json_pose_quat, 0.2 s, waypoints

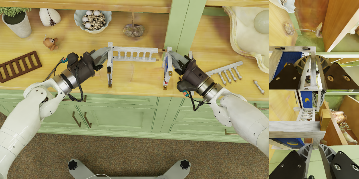R 608 -159 158, 72 70 4, 0 -5 100, 12. L 609 67 186, 66 -75 -2, 1 -1 100, 12. Camera 85 -26 1048, 40 0 -92, 0 -100 0
{"right": {"position": [0.608, -0.159, 0.158], "rotation": [0.266, 0.282, 0.634, 0.669], "gripper": 0.012}, "left": {"position": [0.609, 0.067, 0.186], "rotation": [0.656, 0.666, 0.254, 0.248], "gripper": 0.012}}

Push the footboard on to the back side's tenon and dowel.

{"right": {"position": [0.608, -0.156, 0.159], "rotation": [0.264, 0.282, 0.633, 0.670], "gripper": 0.000}, "left": {"position": [0.609, 0.067, 0.187], "rotation": [0.656, 0.665, 0.254, 0.249], "gripper": 0.000}}
